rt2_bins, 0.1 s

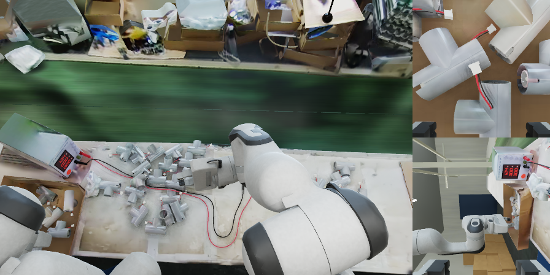R 339 110 237, -24 97 -1, -1 -1 -100, 51. L 159 639 58, 0 1 -100, 0 -100 -1, 70. Camera 57 17 1114, 44 2 -90, 3 -100 -1

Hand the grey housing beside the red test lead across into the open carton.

0 128 128 128 128 128 128 88 130 129 142 128 128 128 28
